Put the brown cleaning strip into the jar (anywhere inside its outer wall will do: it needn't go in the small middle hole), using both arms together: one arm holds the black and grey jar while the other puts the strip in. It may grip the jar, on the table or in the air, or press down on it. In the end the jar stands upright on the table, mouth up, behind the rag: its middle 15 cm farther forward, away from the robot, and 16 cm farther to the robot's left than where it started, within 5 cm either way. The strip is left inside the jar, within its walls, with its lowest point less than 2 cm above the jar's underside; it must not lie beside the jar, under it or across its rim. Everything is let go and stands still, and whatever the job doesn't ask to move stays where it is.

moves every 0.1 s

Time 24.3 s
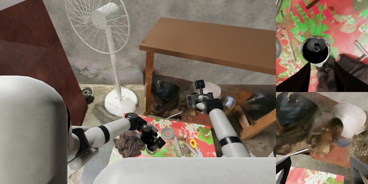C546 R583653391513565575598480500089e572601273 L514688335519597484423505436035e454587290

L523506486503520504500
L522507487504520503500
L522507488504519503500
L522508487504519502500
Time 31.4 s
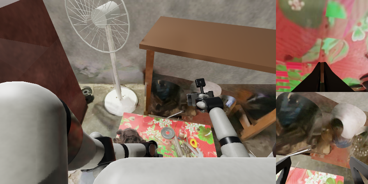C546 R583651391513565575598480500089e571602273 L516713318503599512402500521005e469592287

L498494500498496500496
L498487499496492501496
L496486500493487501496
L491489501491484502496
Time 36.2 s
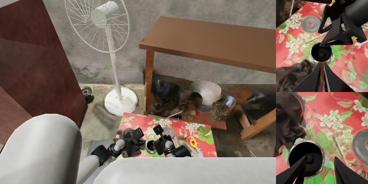C546 R523696342467577554585500552042e564609250 L503678332573559534542500409005e435596252

R500506503500499500500 L503500504501493496496
R499507502 L502501505501493497496
R500507504501498500500 L502501505501493497496
R501503504 L502500504501495497496
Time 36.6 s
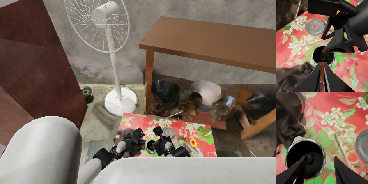C546 R522699342466577553584500554042e563609252 L505678333573556540549500413005e437598250

R502500504 L500500502501497498496
R501499504 L499500502
R501499503 L498500502
R501499503 L498500502
R501499503 L499500502
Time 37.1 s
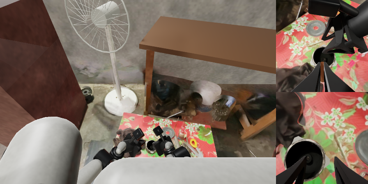C546 R523699343465577554584500554042e563608252 L505678333573555542550500413005e437598250

R501499502
hold
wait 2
R498503505
R497506510
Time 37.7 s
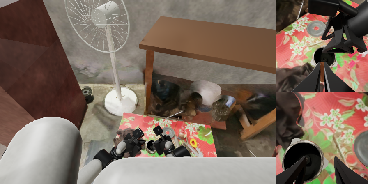C546 R523700344466577554584500554042e563608253 L505678334572554542550500414005e437598250

R498510510
R498512508500500500500
R499514503
R498513501
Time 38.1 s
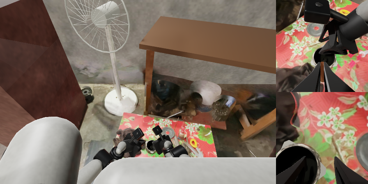C546 R523705346466577554584500554042e560608259 L504678334572554542551500414005e437598250

R498507501499501501460
R498502502500501501460
R499500501500500500473
R500501500500500500490
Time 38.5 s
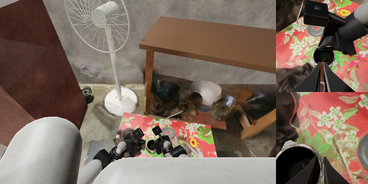C546 R522705346466577554584500554010e559608260 L504678334572554542551500414005e437598250

R500501500500500500490
R500501500499500500490
R500493499499499500490
R499484500500498500490
R495477498501496500490
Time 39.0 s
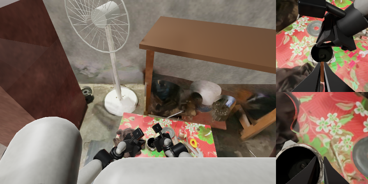C546 R522700348465577554584499555010e561608258 L504678334572554542551500414005e437598250

R492479492500494500490
R490484488499494500490
R492487489499496500490
R495493492
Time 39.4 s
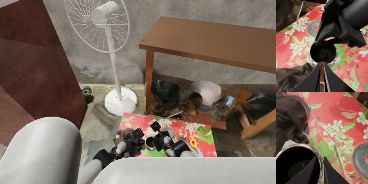C546 R519693346462577552580499560010e565608254 L505678334572554542551500414005e437598250

R496499495
R499503495
R498502496
R498502496
R498502496
R498502497
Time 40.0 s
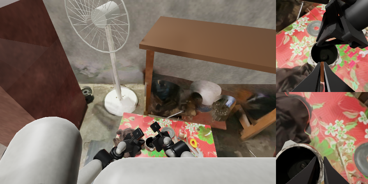C546 R519693345462577551580499560010e565608253 L505678334572554542551500414005e437598250

R498501499
hold
hold
L508501506
L516501512
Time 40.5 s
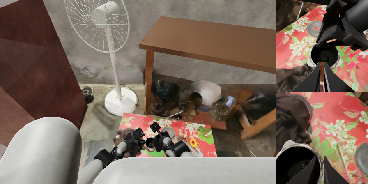C546 R519693345462577551580500561010e565608253 L506679335572554543552499414005e439599250

L521504516500501501496
L520506516
L514506508
L509509502
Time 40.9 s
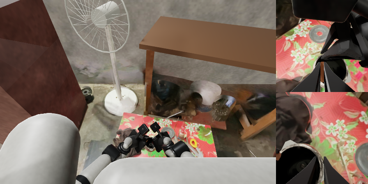C546 R519693345462577551580500561010e565608253 L511681340571554544552500415005e445602254

L505513500
L505513500
L505508501
L502504504
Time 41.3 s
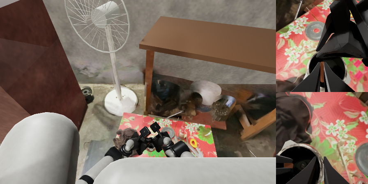C546 R519693345462577551580500561010e565608253 L513685339572555543552499414005e448603256

L500504503
L501506502
L501508501
L501507501
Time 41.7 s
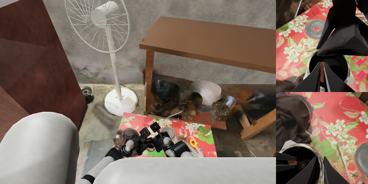C546 R519693345461577551580500561010e565608253 L513688340572555543552499414005e450604257

L501503502
hold
L500499502500502500515
L500500501500502500515
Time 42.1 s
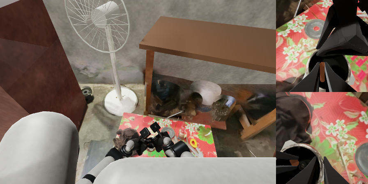C546 R519693345461577551580500561010e565608253 L513689340572555542551499414012e451604258

L499500502500501501512
L500500501
hold
hold
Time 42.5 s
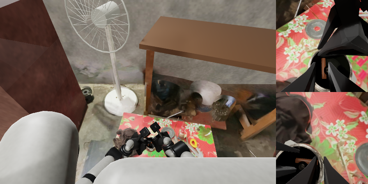C546 R519693345461577551580500561010e565608253 L513688340572555542551499414019e451604258

hold
hold
hold
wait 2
L490494493
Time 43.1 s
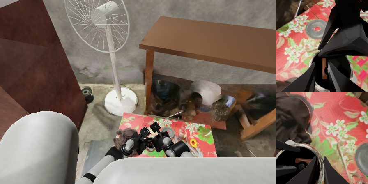C546 R519693345461577551580500561010e565608253 L512687341572555542551500414019e449603257

L479487487
R497500508500501500490 L469489480
R494499517500503500490 L466496475
R493497521500503500490 L471498478
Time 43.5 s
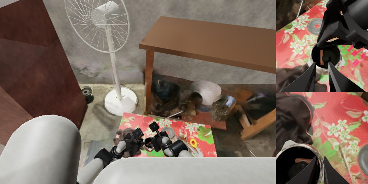C546 R516694346461577550580502560010e563608256 L503682334573555541549500413019e439599251

R491493531501505500490 L473495481
R491495537501506499490 L470492484
R491495537502506499490 L471494484
R489493539502506500490 L475497485
